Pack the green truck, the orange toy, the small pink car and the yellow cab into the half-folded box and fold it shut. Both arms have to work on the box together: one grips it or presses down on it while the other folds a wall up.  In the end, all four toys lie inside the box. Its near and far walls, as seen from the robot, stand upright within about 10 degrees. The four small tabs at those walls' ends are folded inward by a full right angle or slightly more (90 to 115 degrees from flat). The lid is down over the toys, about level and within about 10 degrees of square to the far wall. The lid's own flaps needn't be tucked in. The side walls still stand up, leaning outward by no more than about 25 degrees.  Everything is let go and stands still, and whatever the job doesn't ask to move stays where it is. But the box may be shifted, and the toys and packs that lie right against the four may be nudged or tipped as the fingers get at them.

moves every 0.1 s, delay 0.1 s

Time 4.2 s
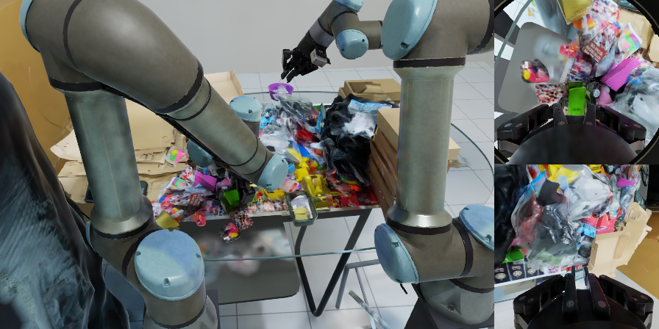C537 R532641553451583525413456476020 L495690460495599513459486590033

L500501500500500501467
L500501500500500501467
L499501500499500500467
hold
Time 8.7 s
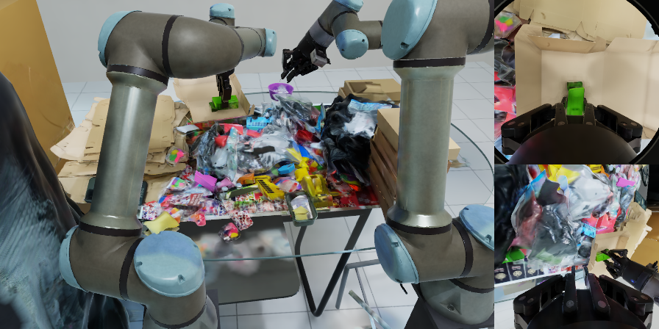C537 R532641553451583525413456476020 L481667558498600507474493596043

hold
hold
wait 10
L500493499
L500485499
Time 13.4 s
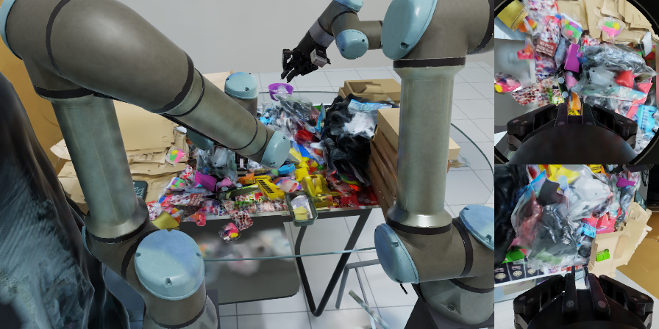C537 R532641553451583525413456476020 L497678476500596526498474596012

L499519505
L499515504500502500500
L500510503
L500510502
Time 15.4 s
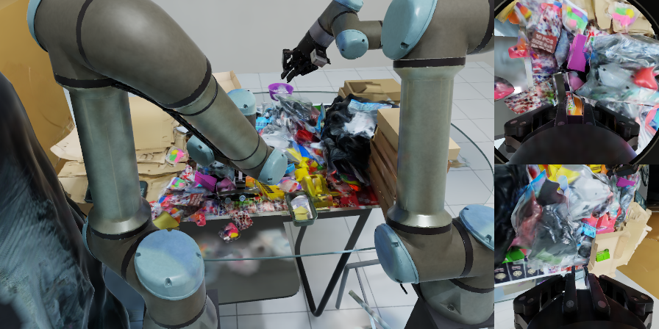C537 R532641553451583525413456476020 L497686474500596526500474596031

L500500504498500500506
L501500507496499500506
L502502509495499500506
L502504508496499500500
L501507506
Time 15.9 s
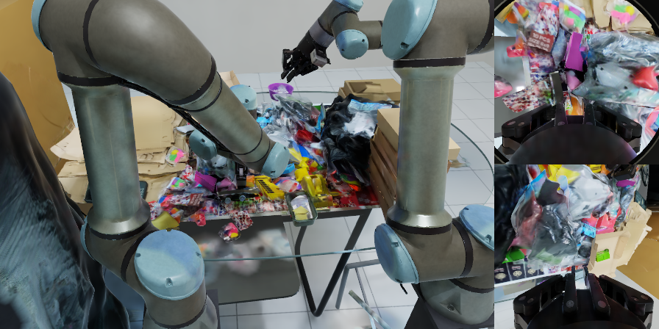C537 R532641553451583525413456476020 L497687476500598522499478598037

L500509504
L500506502500500500464
L499503500500500500464
L500500499500500500464
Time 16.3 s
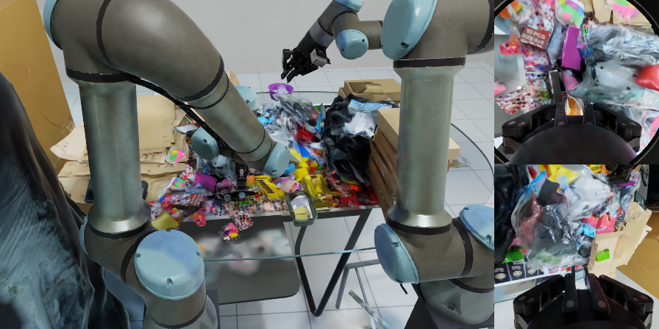C537 R532641553451583525413456476020 L497689477500598521499479598026

L500500499500500500475
L500500499500500500476
L500500499500500500476
L500500500500500500476
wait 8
L500492497
L500484495
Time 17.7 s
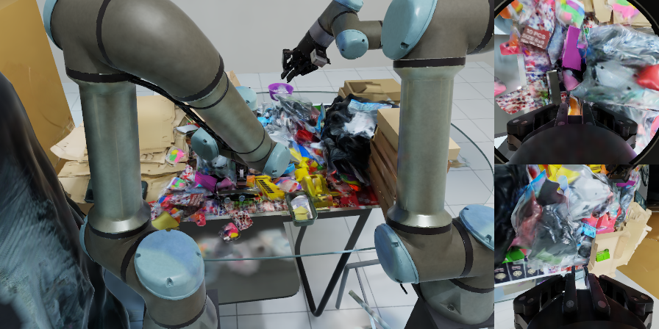C537 R532641553451583525413456476020 L497689477500598521499479598024

L501471493
L502466493
L500458497500499500490
L498456502499498500490
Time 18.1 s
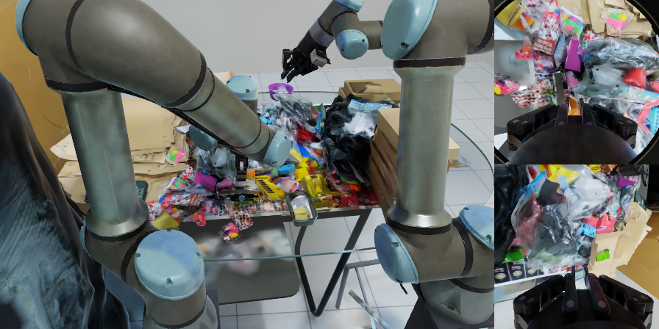C537 R532641553451583525413456476020 L497679475499598521499479598024

L493447516499496500490
L489441525498495499490
L480450544498494499490
L473465555497493499490
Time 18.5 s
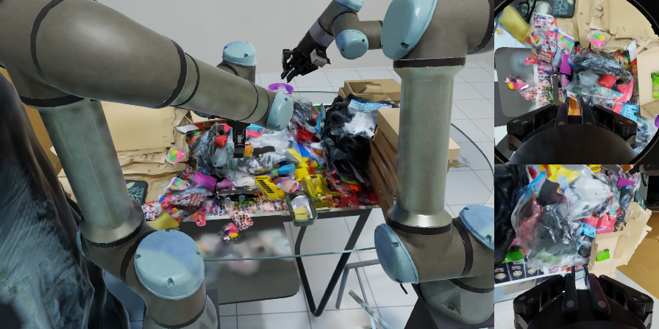C537 R532641553451583525413456476020 L495660481499598519494481598024

L468484565497493499490
L467490566496493499490
L467495567497493500490
L466495567497492500490
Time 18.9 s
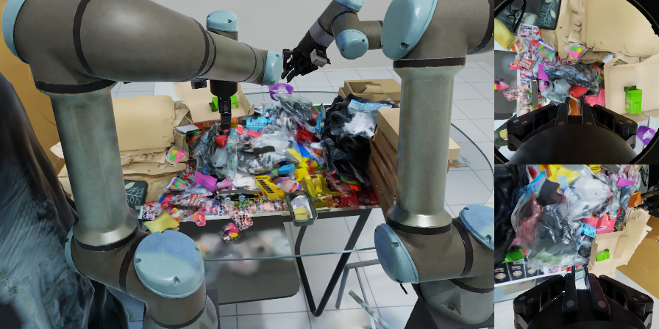C537 R532641553451583525413456476020 L482653507498599514484486598024

L467495567497493500490
L466495567496493499490
L472502558497494499490
L475509550498494499490
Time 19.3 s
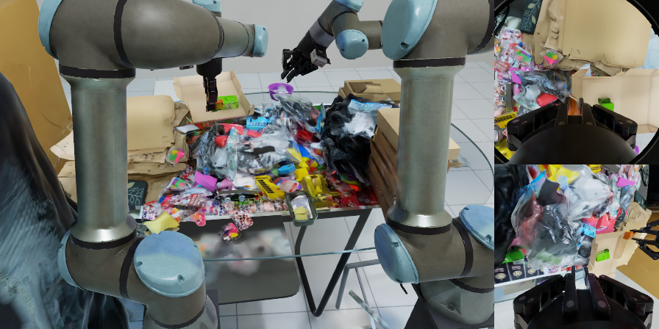C537 R532641553451583525413456476020 L470651531498599510475490596024

L486524529499497500490
L492533516
L498534503
L499527502
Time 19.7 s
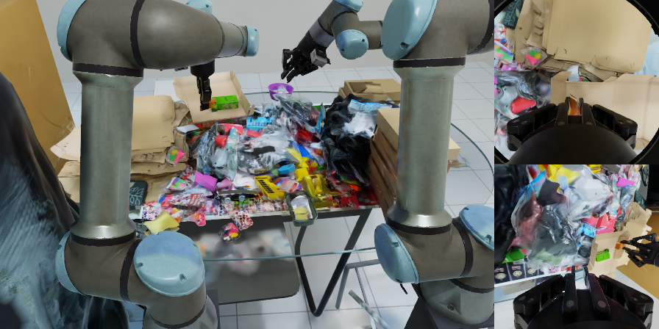C537 R532641553451583525413456476020 L466661539497600509473491596024

L499518500
L500516500
L500509499500500500514
L500505499500500500508
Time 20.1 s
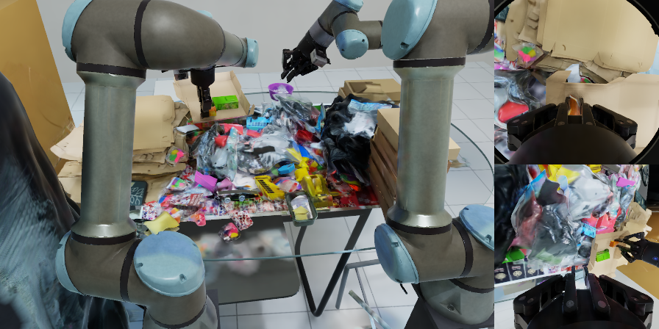C537 R532641553451583525413456476020 L466667539497600509473491596024

L500500499500500500508
hold
hold
hold
